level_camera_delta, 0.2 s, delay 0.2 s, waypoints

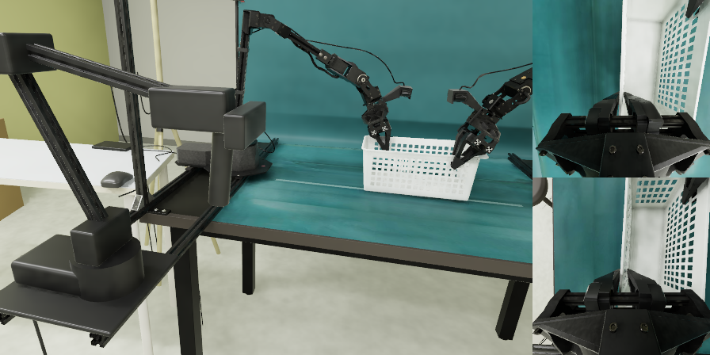R 477 283 894, -48 87 9, 24 4 97, 8. L 357 293 1064, 44 89 -11, -25 0 -97, 4. Camera 398, 0 35 94, 100 -1 0

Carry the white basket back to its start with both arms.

R504515506503499498520 L500513502500500502524
